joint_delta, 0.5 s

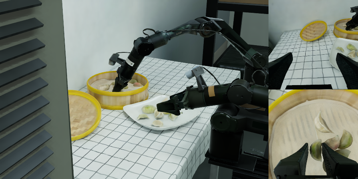R joints 35 141 -116 -15 42 29, 499 20 43, 48 13 -87, 27 -96 0, 31. L joints 0 0 0 -3 23 9, 174 297 160, 94 2 -33, -3 -99 -16, 99. Camera -156 1245 619, 39 -84 -38, -91 -42 0

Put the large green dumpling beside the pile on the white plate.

R500502510500492501488
